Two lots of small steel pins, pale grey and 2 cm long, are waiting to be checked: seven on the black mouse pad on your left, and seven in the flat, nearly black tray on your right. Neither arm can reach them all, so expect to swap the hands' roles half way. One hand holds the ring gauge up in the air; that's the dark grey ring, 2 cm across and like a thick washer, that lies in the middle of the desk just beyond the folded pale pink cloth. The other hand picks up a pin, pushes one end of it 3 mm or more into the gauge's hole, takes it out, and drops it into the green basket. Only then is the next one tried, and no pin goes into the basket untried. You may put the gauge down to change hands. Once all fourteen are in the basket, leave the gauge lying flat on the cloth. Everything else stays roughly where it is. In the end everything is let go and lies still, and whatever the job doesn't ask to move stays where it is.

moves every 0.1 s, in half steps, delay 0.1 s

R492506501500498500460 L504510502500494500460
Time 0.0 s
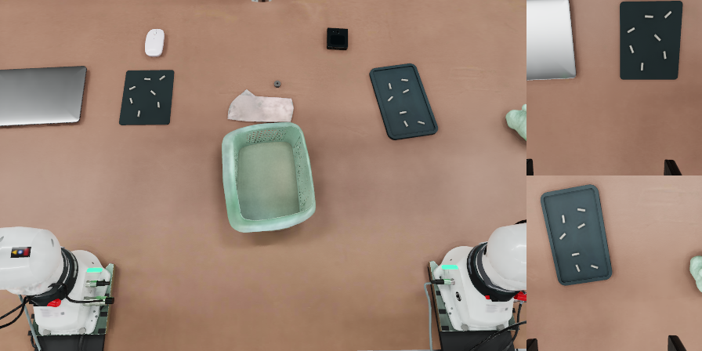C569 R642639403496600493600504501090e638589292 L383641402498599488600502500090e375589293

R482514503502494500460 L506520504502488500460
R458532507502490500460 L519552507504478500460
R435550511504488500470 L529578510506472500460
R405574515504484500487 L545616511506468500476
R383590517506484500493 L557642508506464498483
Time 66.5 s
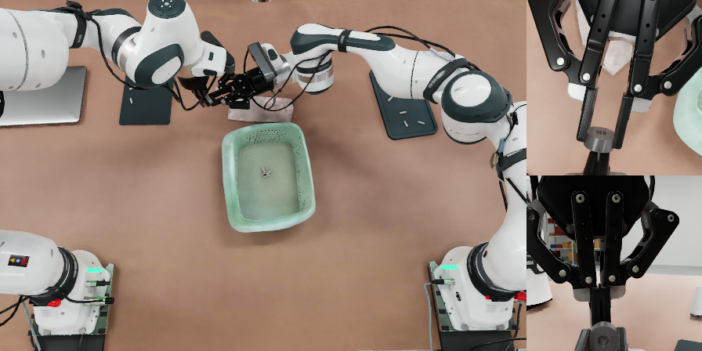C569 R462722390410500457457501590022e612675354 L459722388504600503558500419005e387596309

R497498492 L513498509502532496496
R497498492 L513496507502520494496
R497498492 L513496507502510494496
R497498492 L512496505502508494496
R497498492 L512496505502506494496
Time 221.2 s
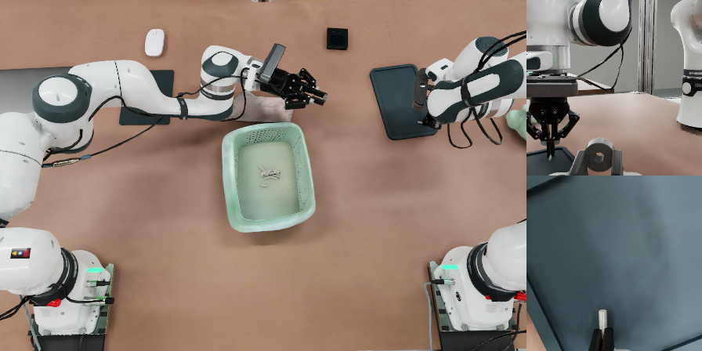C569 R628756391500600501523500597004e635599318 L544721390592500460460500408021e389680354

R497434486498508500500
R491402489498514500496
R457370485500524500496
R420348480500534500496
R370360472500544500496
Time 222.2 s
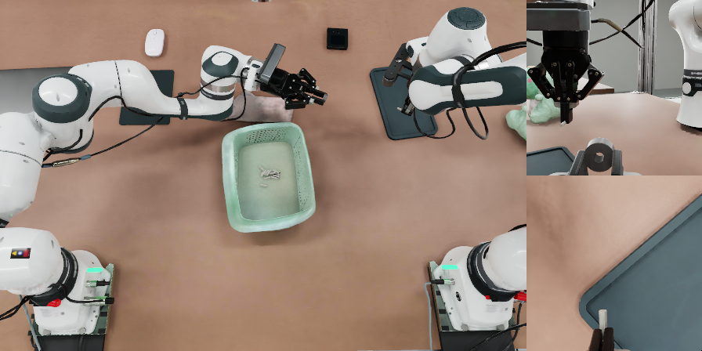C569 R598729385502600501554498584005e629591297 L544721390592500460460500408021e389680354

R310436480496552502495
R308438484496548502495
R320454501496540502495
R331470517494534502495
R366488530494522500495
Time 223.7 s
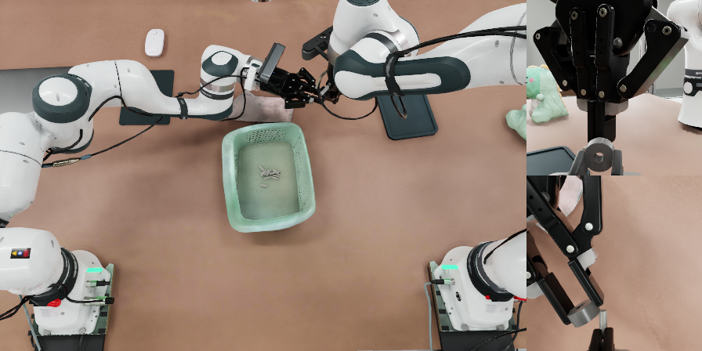C569 R549719388502600500580499560005e618597310 L544721391592500460460500408021e389680354

R464490499 L502498494
R464490499 L502498494
R464490499 L502498494
R464490499 L502498494
R466490501 L502498494
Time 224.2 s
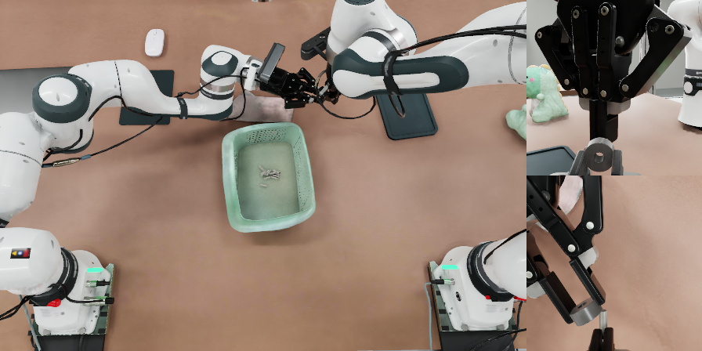C569 R549719388503600498580498559005e617598310 L543721391592500460460500408021e389680354

R466492503 L502498494
R468492502 L504498494
R488492495 L504498494
R505492488502498504495 L504498494
R522492476 L504498494
R538492467 L504498494
R545490463 L502498496
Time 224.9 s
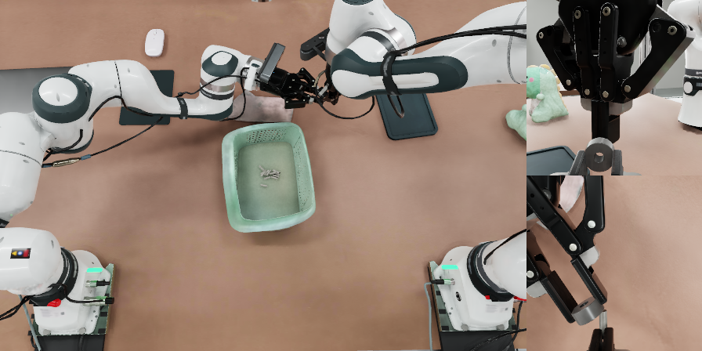C569 R549720387504600498581498559005e617597310 L544721390592500460460500408021e390680354

R547488462
R538486469 L494498506
R524486476 L491498511
R507488485498500506495 L491498511
R495492490498500506495 L493498509
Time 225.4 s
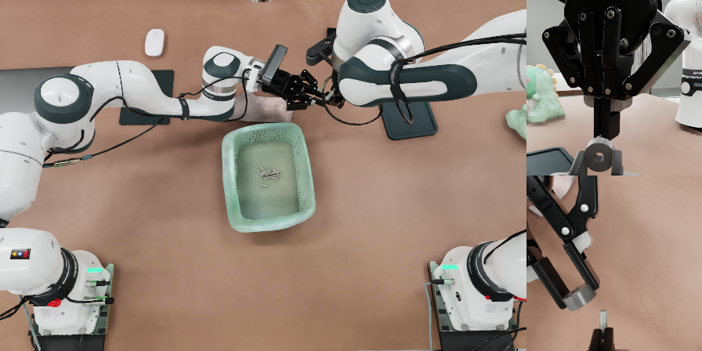C569 R552719385504600500580496560005e619596306 L545721389591500459459500409021e390680353

R486492495498500506495 L494498504
R478492498498500506495 L496498500
R470494502496500506495
R466498507 L500498496
R463502509 L500498496
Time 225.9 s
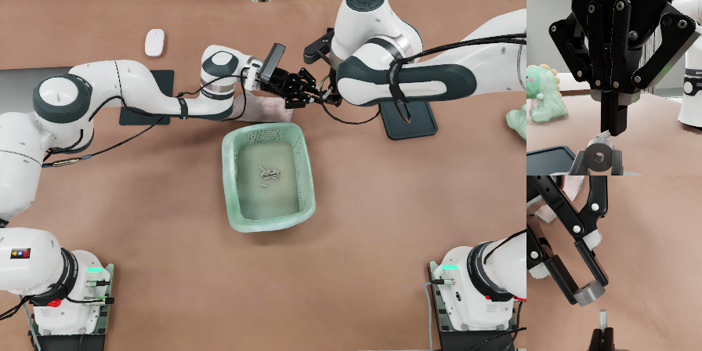C569 R550718385503600501580497560005e619596307 L544721391592500460460500408021e390680354

R463506509 L500498496
R470504504 L500500494
R474502502 L503500490
R478500500 L505500488
R480498500 L507498485
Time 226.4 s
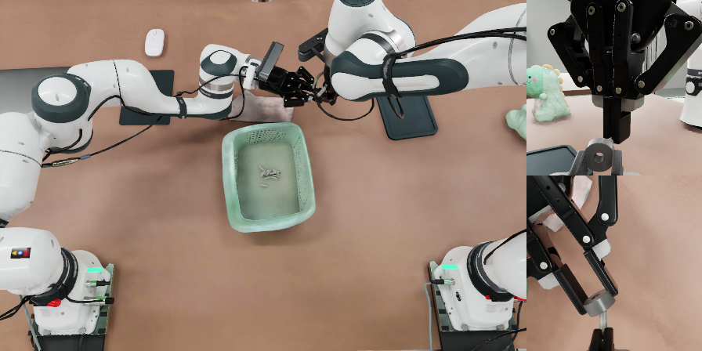C569 R547719387503600499580498560005e617597309 L543721392592500461461500408021e389680354

R480498500 L509498483
R480496500 L507498485
R480496501 L507498485
R480496501 L507498487
R480496501 L507498487
R494496496 L507500487
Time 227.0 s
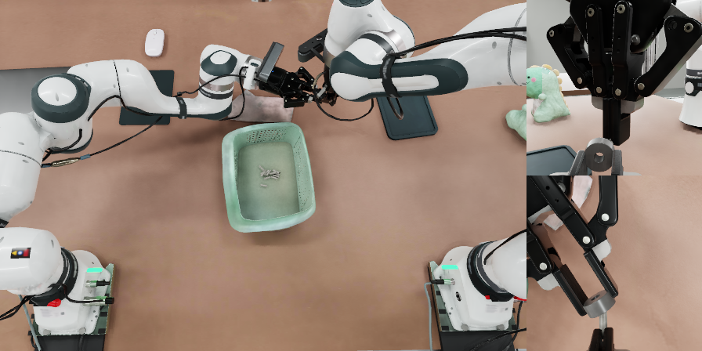C569 R547719386503600499580498560005e617597310 L543721391592500460460500408021e389680354

R511496489 L505502492
R529496486 L506502494
R547498478 L506502494
R556498478 L504502494
R563498479
R555496486
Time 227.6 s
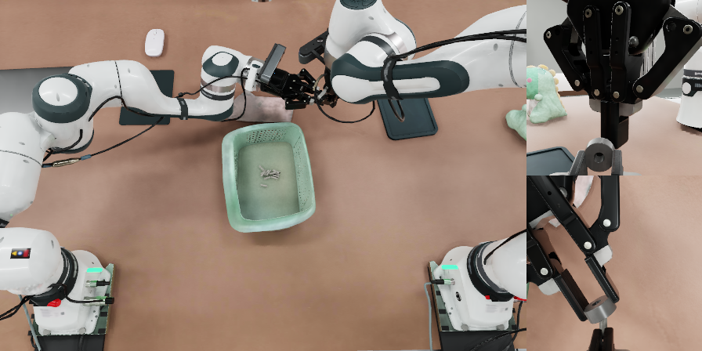C569 R548719385503600499580498560005e618597309 L544721390591500460460500409021e390680354

R546496493 L494498506
R526496496 L493498511
R508496495 L493498513
R494496498 L493498513
R486496501 L493498513
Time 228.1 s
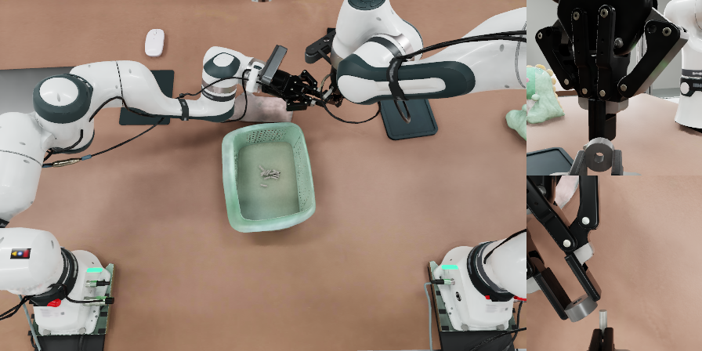C569 R551719386503600499580498559005e619596308 L545721389591500459459500409021e390680353

R478496504 L495500508
R472500506 L496500504
R471504508
R469506510
R473504508 L506500494
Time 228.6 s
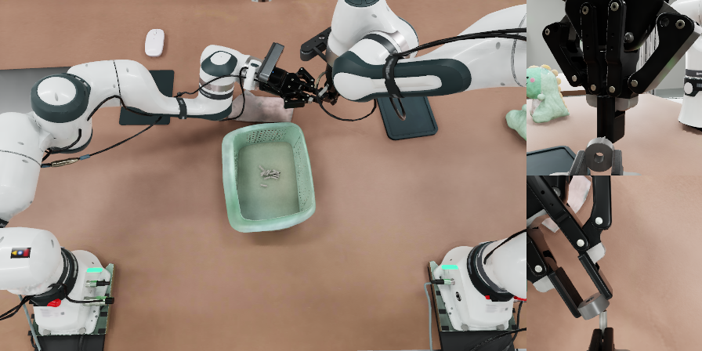C569 R547719387502600499580499560005e618597309 L543721391592500460460500408021e389680354

R477502508 L509500489
R482498507 L511500487
R486498507 L511500489
R488498507 L511500489
R488498507 L511500489
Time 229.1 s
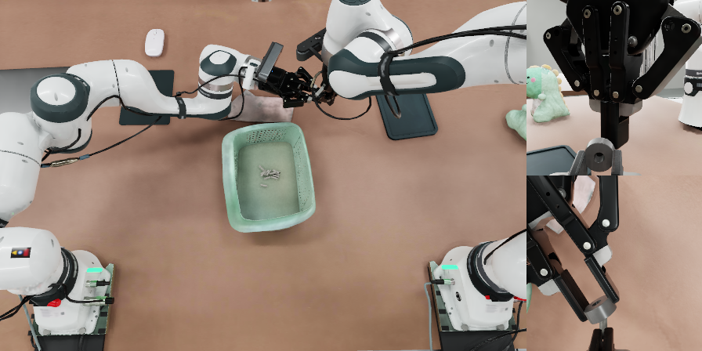C569 R546719387502600498580499560005e617598311 L542721392592500460460500408021e389680354

R488498507 L511500489
R488498507 L511500489
R487498509502488502495 L511500489
R487498511502476500496 L511500489
R481498517500456502495 L511500489
R478498522500440502495 L511500489
R478500524498434504495 L511500489
R478500524498434506495 L511500489
R478498522498444506495 L511500489
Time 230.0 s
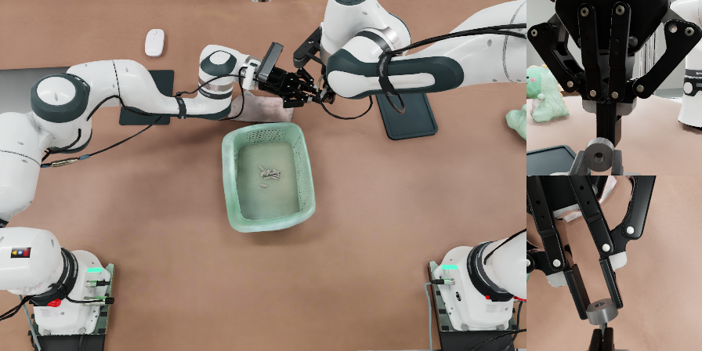C569 R546719388505600498560498580005e616599312 L542721391592500460460500408021e389680354

R479498520500454506495 L511498491
R481498515500470506495 L511498491
R485498513500482506495 L510500495
R487498513500490506495 L510500495
R487498513500494506495 L510500495
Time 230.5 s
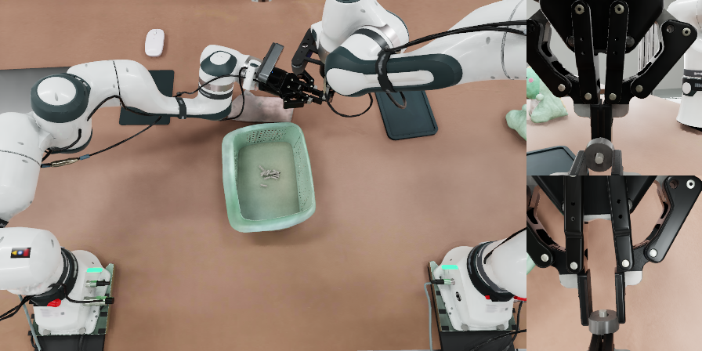C569 R545719389505600498542500591005e616599313 L543721391592500460460500408021e389680354

R487498513500494506495 L510500495
R487498513500496506495 L510500495
R487498513500496506495 L510500495
R487498513500496506495 L510500495
R498498504503494508495 L510500495
R512498497503494512495 L510500495
R518498495503494512495 L510500495
R523496490503496512495 L510498493e516476499
R533494485501496508495 L510498493e520470499
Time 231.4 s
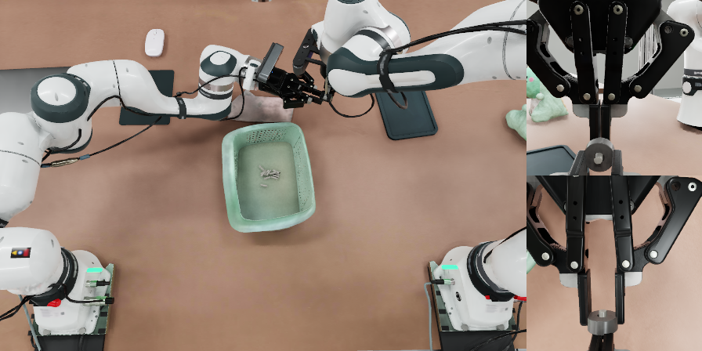C569 R545720390503600499540500592005e617599313 L543722391592500460460500408021e389680354

R539492481501498508495 L510496493
R547490480500498506495 L506494498
R551490478500500506495 L500494500
R558490476 L494494502
R566494471 L490498505e506478500
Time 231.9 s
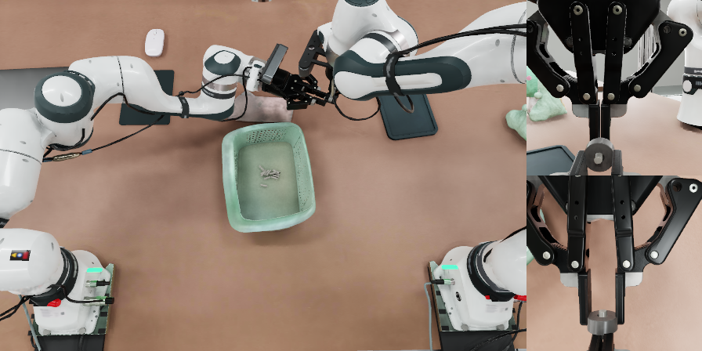C569 R548719388501600500539500592005e619597310 L545721390591501460460500409021e392676353

R573496456 L488502507e504478500
R576498442 L490504507
R526498422 L496504506
R473496402 L501506510
R417494386 L501510508
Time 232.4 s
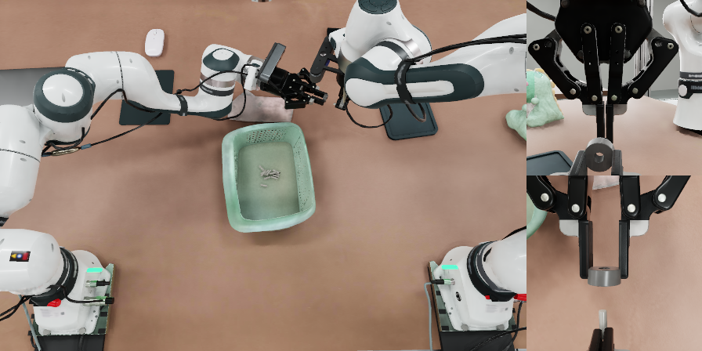C569 R553720383501600499539500592005e620595305 L544720389591500458458501409021e393673354

R387496378500504502495 L502512506e510488497
R375498379500508502495 L502510504e512486497
R373502387500510500495 L502506502
R372514401502510500495
R371528409500510498495 L500494500
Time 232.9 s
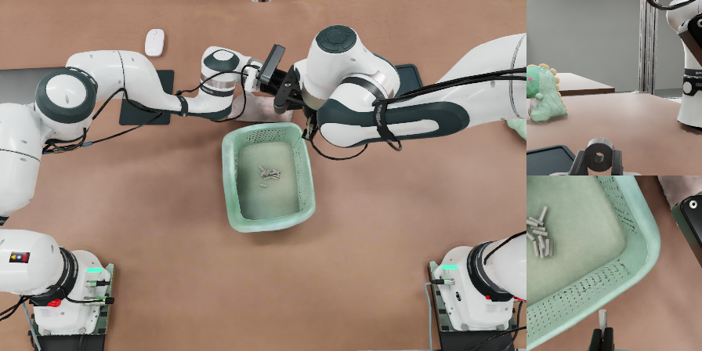C569 R530719360499600500541500591005e615595302 L544722390592500460460500408021e394672353

R392572430498510498495 L498496502
R414612446496508498495
R452630476496508498495 Le508490497
R480634496496508498495 Le508488497
R497604508498508498495
